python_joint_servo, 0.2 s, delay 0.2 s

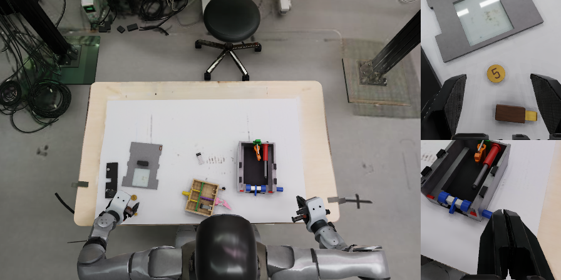R joints 32 -106 49 -21 69 -56 -7, 172 -256 160, 78 27 -56, 33 -94 0, 0. L joints 6 80 -45 19 -60 -20 -21, 187 315 44, 58 -26 -77, -48 -88 -6, 58. Camera 65 38 1115, 31 -1 -95, -1 -100 1
right.servo_j([0.550, -1.855, 0.864, -0.359, 1.197, -0.984, -0.116])
right.gripper.move(0.000)
left.servo_j([0.100, 1.404, -0.783, 0.330, -1.042, -0.350, -0.375])
left.gripper.move(0.058)

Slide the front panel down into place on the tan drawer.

right.servo_j([0.603, -1.950, 0.930, -0.377, 1.415, -1.108, -0.072])
left.servo_j([0.163, 1.380, -0.755, 0.420, -1.221, -0.381, -0.381])
left.gripper.move(0.060)
